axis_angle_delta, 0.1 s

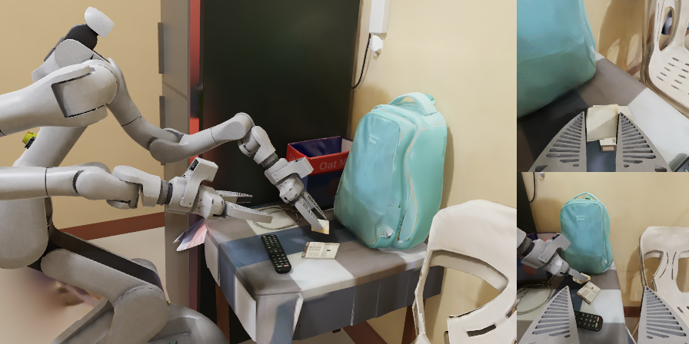R 347 -252 235, 94 2 -34, 2 -100 0, 119. L 611 -126 87, 50 -44 -74, -66 -75 0, 54. Camera 1 -1122 678, 35 87 -34, 93 -37 0

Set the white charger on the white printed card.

right gripper: 11.9
left position: -0.3 -0.8 -1.5; rotation: 0.79 0.51 0.33 0.4; gripper: 1.4
